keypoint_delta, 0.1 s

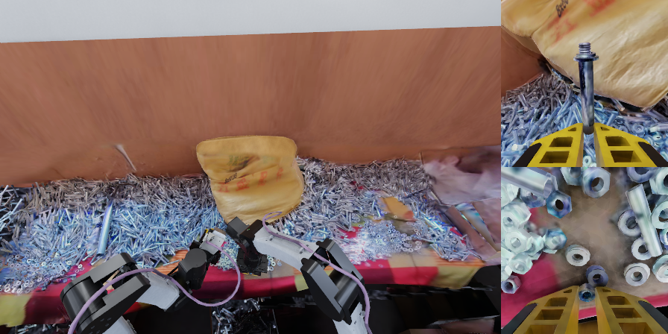R 8 855 314, -5 100 -6, 99 4 -16, 12. L -123 769 413, 21 20 96, 88 39 -27, 7. Camera 1189, 1 73 69, 100 -1 0

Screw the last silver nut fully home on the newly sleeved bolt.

R500500500512501498488499502 L501499501495495501508501498
